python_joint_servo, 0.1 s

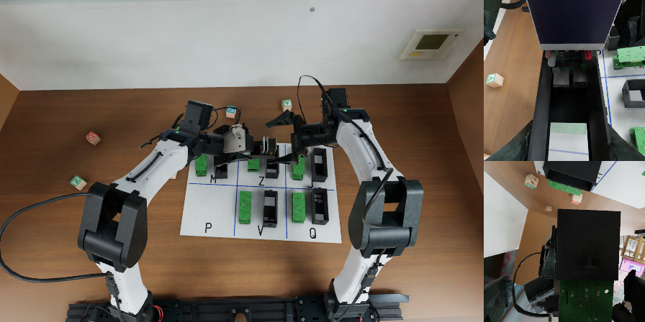R joints 0 111 90 -53 -65 89, 402 -95 202, 10 91 -40, -96 -1 -27, 94. L joints -21 112 83 -23 43 61, 404 -30 155, 17 -81 -57, -97 -1 -26, 41. Camera -6 -3 899, 45 -2 -89, -3 -100 0
right.servo_j([-0.003, 1.939, 1.571, -0.932, -1.141, 1.555])
right.gripper.move(0.094)
left.servo_j([-0.366, 1.956, 1.440, -0.398, 0.758, 1.069])
left.gripper.move(0.041)

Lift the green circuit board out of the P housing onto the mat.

right.servo_j([0.035, 1.840, 1.513, -0.899, -1.071, 1.651])
left.gripper.move(0.026)
